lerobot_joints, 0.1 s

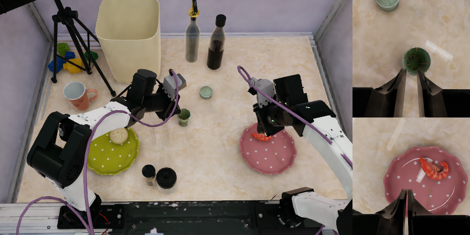R joints 13 65 51 -45 -11 -14, 245 -223 138, 43 30 -85, 51 -86 -5, 1. L joints -29 96 53 5 27 13, 340 35 99, 39 -74 -55, -85 -52 10, 13. Camera -159 30 953, 48 1 -88, -1 -100 -1
{"right_j1.pos": 12.9, "right_j2.pos": 65.3, "right_j3.pos": 51.3, "right_j4.pos": -45.4, "right_j5.pos": -10.9, "right_j6.pos": -14.0, "right_grip.pos": 1, "left_j1.pos": -29.4, "left_j2.pos": 96.2, "left_j3.pos": 53.4, "left_j4.pos": 4.8, "left_j5.pos": 26.9, "left_j6.pos": 13.4, "left_grip.pos": 15}

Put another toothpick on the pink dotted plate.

{"right_j1.pos": 5.6, "right_j2.pos": 63.3, "right_j3.pos": 45.3, "right_j4.pos": -47.0, "right_j5.pos": -8.7, "right_j6.pos": -18.9, "right_grip.pos": 0, "left_j1.pos": -29.3, "left_j2.pos": 95.9, "left_j3.pos": 51.7, "left_j4.pos": 8.6, "left_j5.pos": 28.1, "left_j6.pos": 13.1, "left_grip.pos": 15}
